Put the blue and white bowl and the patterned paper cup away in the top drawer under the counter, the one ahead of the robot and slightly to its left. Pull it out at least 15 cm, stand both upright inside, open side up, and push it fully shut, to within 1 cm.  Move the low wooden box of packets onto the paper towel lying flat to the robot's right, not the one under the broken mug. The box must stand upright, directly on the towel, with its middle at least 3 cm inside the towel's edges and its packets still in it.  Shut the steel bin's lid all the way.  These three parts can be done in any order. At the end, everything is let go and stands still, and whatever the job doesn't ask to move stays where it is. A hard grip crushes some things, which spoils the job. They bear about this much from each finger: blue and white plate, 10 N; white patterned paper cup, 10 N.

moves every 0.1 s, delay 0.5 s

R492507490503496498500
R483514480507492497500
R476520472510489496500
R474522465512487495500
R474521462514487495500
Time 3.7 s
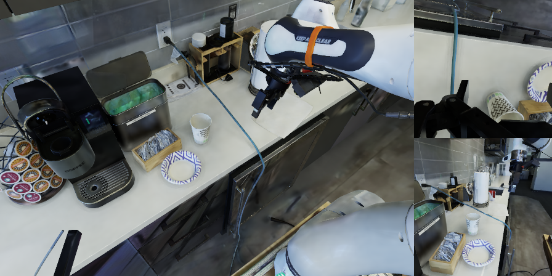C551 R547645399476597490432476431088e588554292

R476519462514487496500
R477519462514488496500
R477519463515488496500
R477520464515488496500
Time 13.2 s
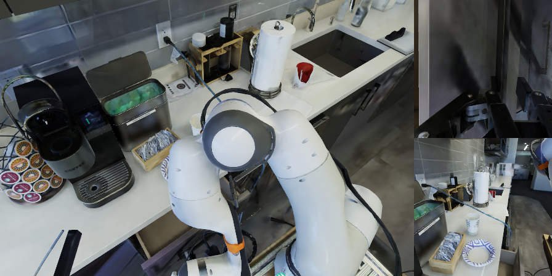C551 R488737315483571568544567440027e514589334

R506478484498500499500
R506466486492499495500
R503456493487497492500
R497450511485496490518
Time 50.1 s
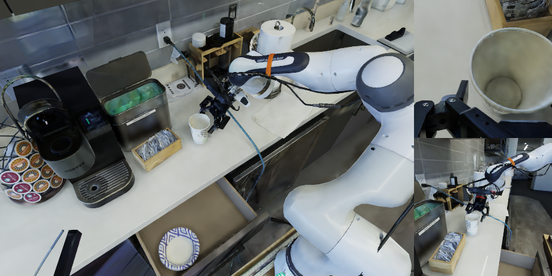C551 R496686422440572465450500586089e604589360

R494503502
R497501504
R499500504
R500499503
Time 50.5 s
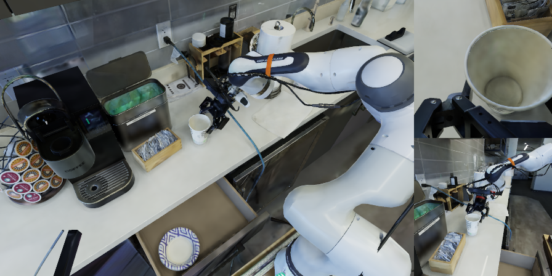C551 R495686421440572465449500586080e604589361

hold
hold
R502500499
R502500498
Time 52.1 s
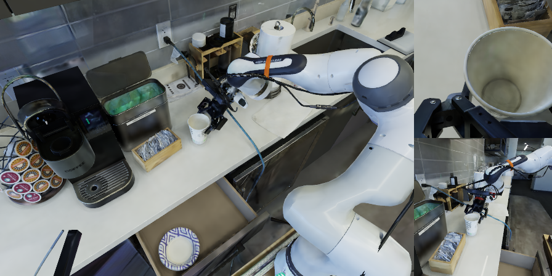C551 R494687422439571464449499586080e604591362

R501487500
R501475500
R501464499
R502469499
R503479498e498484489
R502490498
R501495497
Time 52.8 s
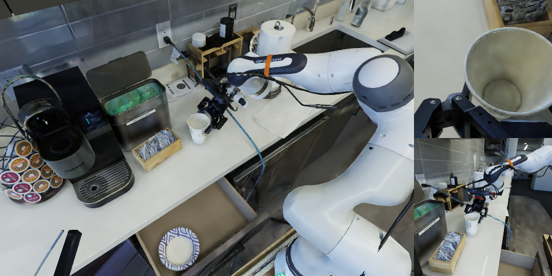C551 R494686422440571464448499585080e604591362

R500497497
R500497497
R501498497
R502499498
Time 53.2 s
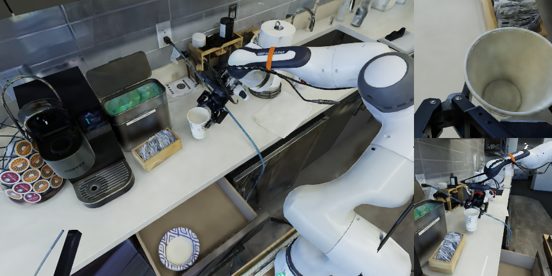C551 R494679422441572464447499585080e604588360

R502501498
R502501499
hold
hold
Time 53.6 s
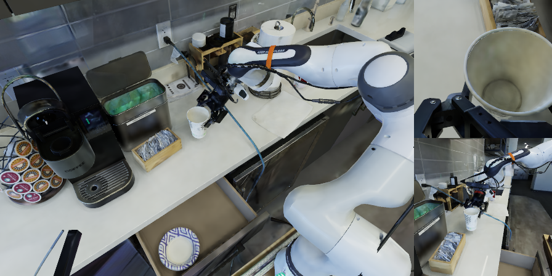C551 R493678422440571464448500586080e603587359

hold
hold
hold
hold
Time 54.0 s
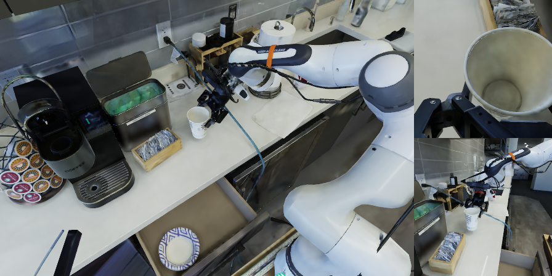C551 R494677422440571464449500586080e603586359

R501500486
R503499471
R503499473
R504497467
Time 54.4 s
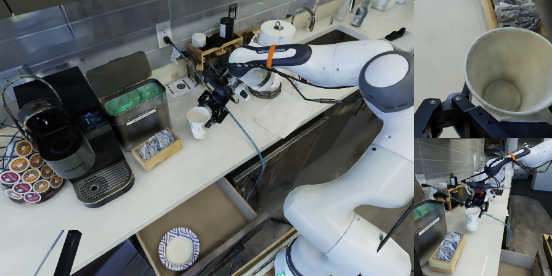C551 R494678421440571464449500586080e603586358

R504497462502500500500
R503496464e506478475
R504497460e505477472
R505498458503499499500
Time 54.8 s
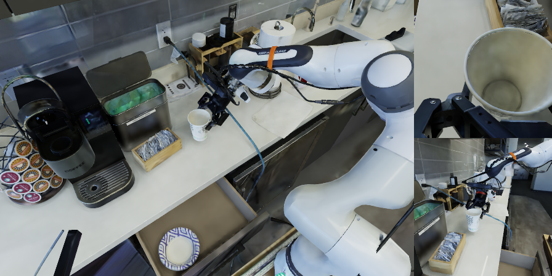C551 R495678418440571463448501585080e604585357

R505498457503499499500
R505498455503499499500
R505497455503499500500
R504497457503499500500
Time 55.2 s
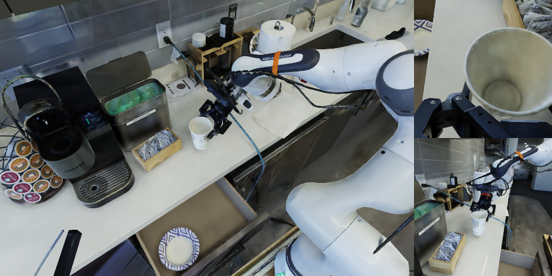C551 R497678405440570462447501585080e607580350

R504496458504499501500e510485468
R503495459504500501500e511487467
R502494460504499501500
R502494460504499501500
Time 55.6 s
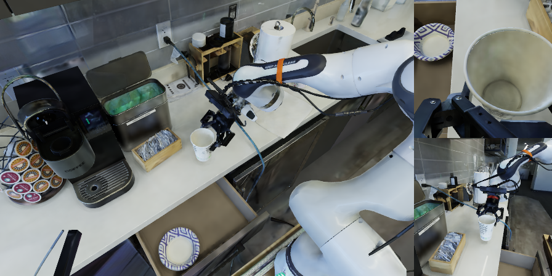C551 R499679392441570460446502584080e609575343

R501493461505499502500
R500491463505499502500
R500489463505500503500
R499487463505500504500
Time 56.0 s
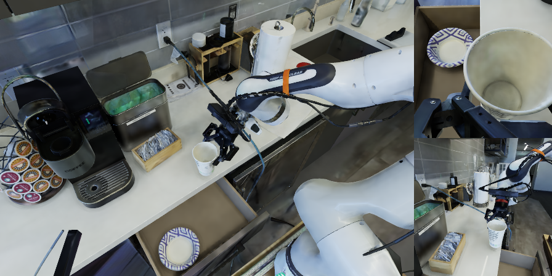C551 R501680377442571459445504583080e612571335

R497485465504500505500
R495490467504500505500
R494495470505501505500
R493497476505501505500
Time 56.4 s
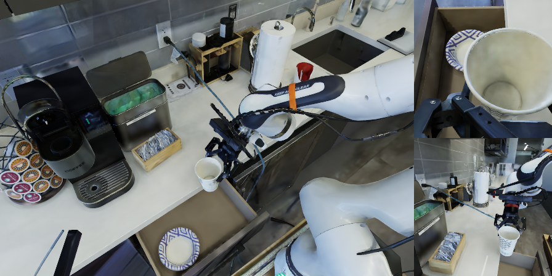C551 R504682362445572457443505582080e615569326

R492507487506500505500
R491517498506500505500
R491520506507500506500
R490528510506499505500
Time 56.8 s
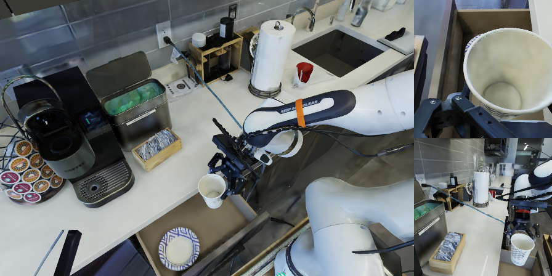C551 R507685348446572456441506581080e618568319

R490533512506498504500e482509549
R489528513505498503500e481509546
R488528515505498502500
R487529517505498502500
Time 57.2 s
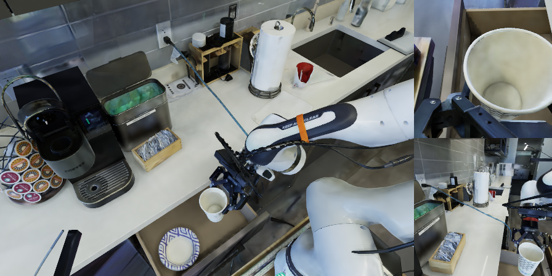C551 R508692340445571456443506582080e619569320

R486531517504498503500
R484532515503498503500
R481532513502498504500
R478528511501499506500
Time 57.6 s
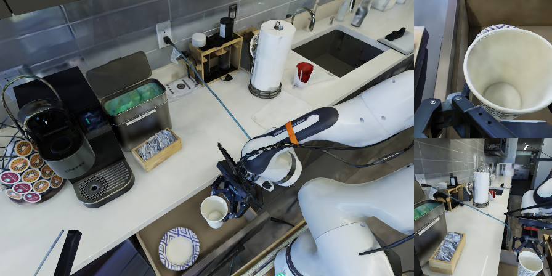C551 R509704338444571458443504582080e614572333

R476520508501499507500
R475517507500499507500e500535534
R476514506500499507500
R476513505500499506500
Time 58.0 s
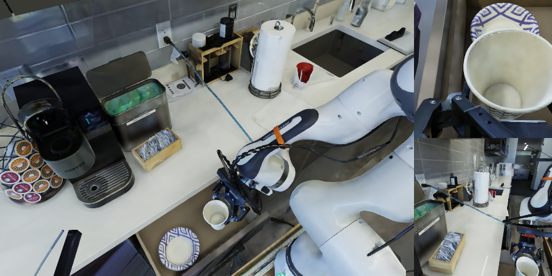C551 R511715340446574459443503582080e609575344

R476511504500499506500
R477507503500500506500
R477506502499500506500
R478505502499500505500
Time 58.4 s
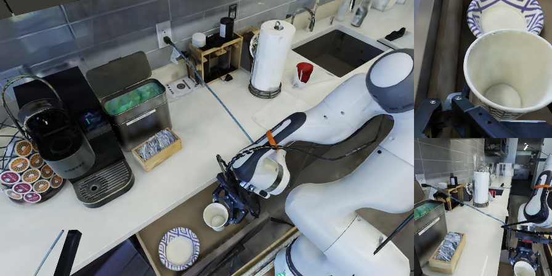C551 R511724342446574460442502582080e605582353

R478506502499499505500
R478507502500499505500
R478506502500499505500
R478504501500499505500
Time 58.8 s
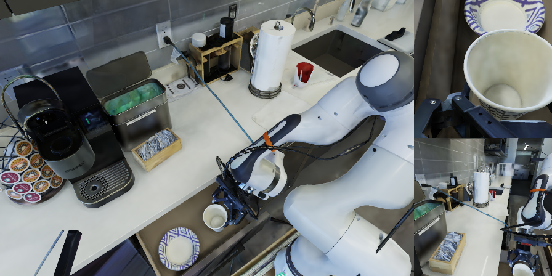C551 R511727342446574460442502582080e605585357

R478501501500499505500
R479500501500499505500
R479499501500499505500
R479499501500499505500
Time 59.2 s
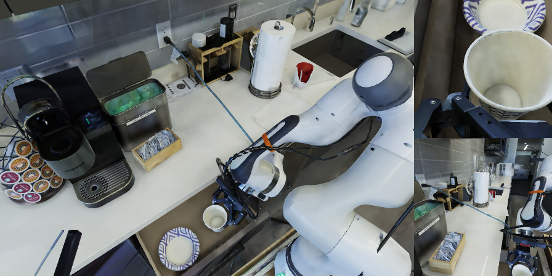C551 R511730343446574460442502582080e605587359

R481499500499499504500
R485499499499499504500
R491499500
R497499500
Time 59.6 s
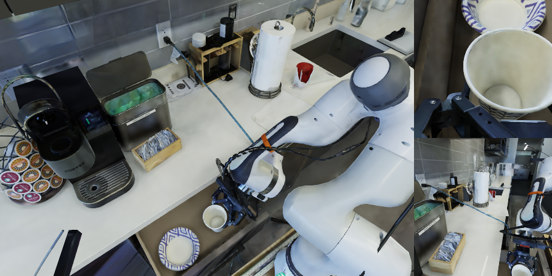C551 R510730343446574460442502582080e604589360

hold
R503500499
R504499499
R503499500
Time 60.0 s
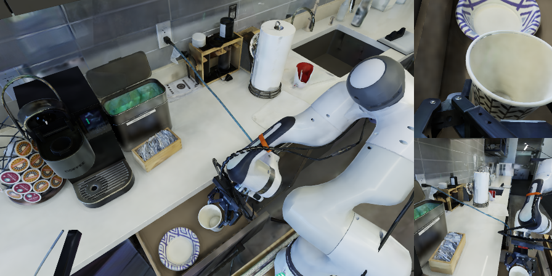C551 R505730343443571459442500581081e604592362

R503499500
R503499499
R503499499
R502499498
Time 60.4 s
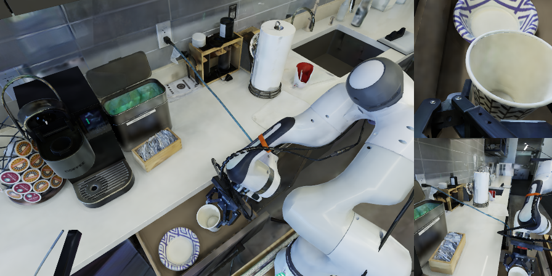C551 R505730343443571459441499581081e605593363

R502499498
R501499498
R501499498
hold
hold
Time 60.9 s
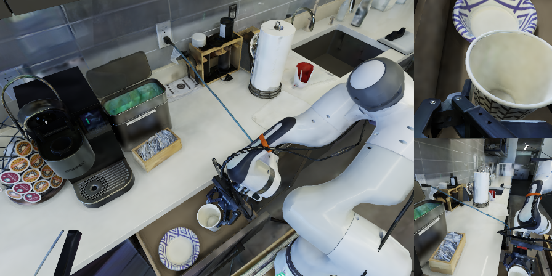C551 R505730343442571459442499581081e605593362

hold
hold
hold
hold
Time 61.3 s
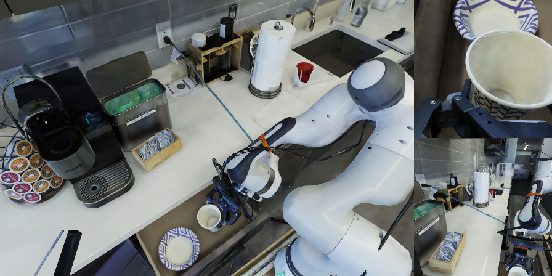C551 R505730343442571459442499581081e606593362

hold
hold
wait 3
R502500501
R505500503
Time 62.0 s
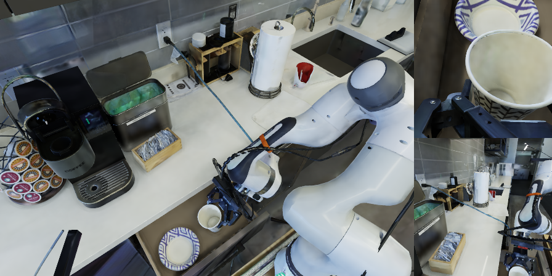C551 R506730343443571459442500581081e605593362

R507500504500500500508
R510500504500500500508
R510500504500500500506
R511499503
R513496505
R515493507
R517487510
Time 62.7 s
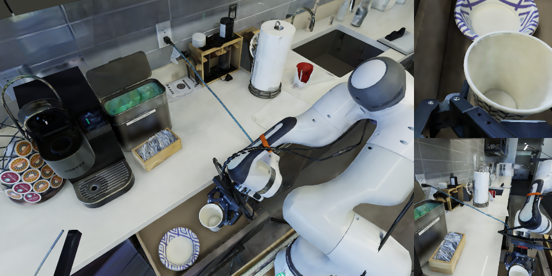C551 R507730344443572460442499581089e606592361

R519481512
R521477513
R523475513
R514461505504492498500
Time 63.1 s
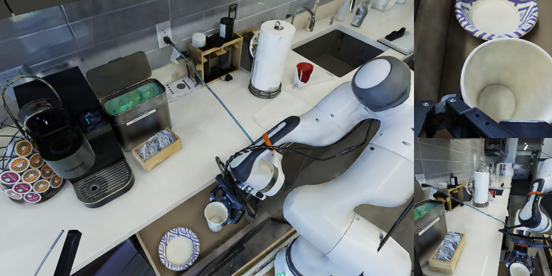C551 R509730345443572460442500582089e607589359

R503446497508485495500
R497443489512480492500e460433432
R498448483514477488500e457437428
R503464478514477487500e459450436
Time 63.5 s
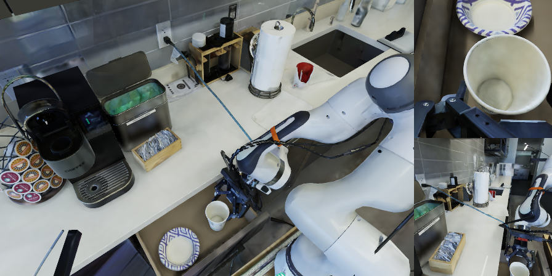C551 R514724349442571460443500582089e610582351

R504475478514477487500e469465447
R502484480514478489500
R499488484515478492500
R494490486514479495500
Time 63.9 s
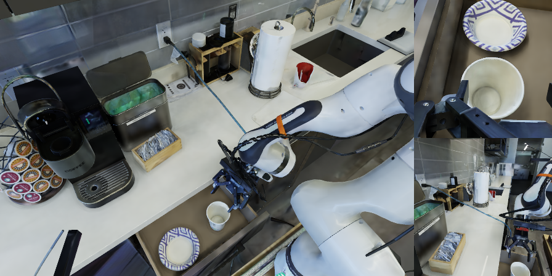C551 R512707348450576458431494572089e607570336

R491491487514479497500
R488491487514479498500
R487492488514479498500
R485491488515478498500
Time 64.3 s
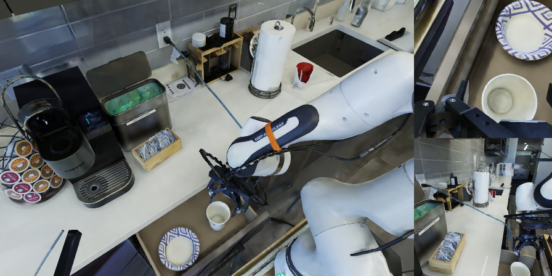C551 R514702339472586458416499554089e598559323

R484491488515478498500
R482491487514478498460
R481491487514478498460
R479491486514478498460
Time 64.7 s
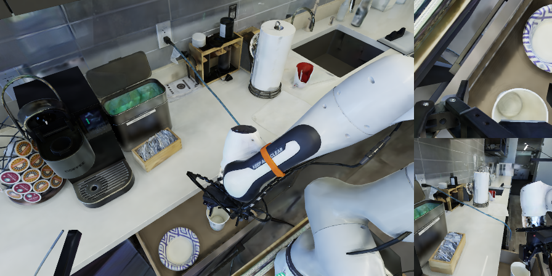C551 R515703330490593465406502533089e594557317

R477490484513477498460
R475490482513477498460e489499504
R474490481513477499464e487499507
R471489480512477499474
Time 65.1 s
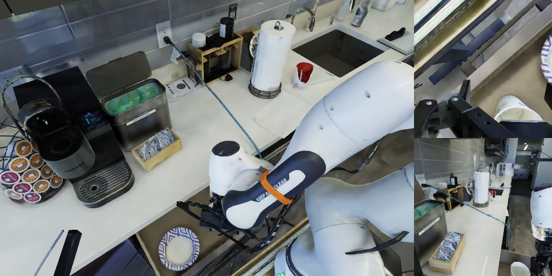C551 R516704322505597476401508511080e589555314

R469488479512477499484
R467490479512477498494
R466492478512477498500e463498496
R466501477512476497500e450499488
